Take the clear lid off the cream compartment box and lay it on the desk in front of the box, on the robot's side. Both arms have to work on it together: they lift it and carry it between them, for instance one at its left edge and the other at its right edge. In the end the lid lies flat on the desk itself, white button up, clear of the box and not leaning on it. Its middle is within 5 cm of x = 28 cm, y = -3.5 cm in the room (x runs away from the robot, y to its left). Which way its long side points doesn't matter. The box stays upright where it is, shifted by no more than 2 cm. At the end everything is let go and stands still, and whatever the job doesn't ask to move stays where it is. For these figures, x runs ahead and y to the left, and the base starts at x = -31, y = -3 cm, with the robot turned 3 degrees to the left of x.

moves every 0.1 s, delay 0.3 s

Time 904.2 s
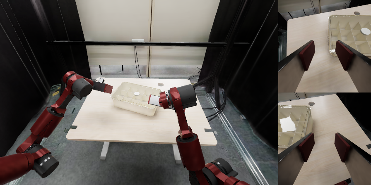C539 R537626381524571566594498467041e555629291 L447625413524571566594500466041e396622311 E500539

R499499502
hold
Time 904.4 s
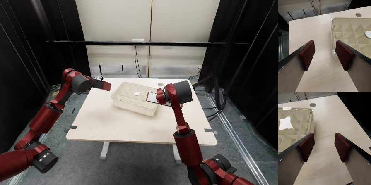C539 R536626383525571566594498466041e554628292 L446625415524571566594499466041e396620312 E500539

hold
hold
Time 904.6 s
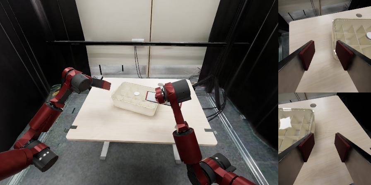C539 R535625384525571566594498466041e554627292 L445625416524571566594499466041e396619313 E500539

R502502505 L502502505
R503504510 L503504510
R505507519 L505508519
R507509526 L507511527
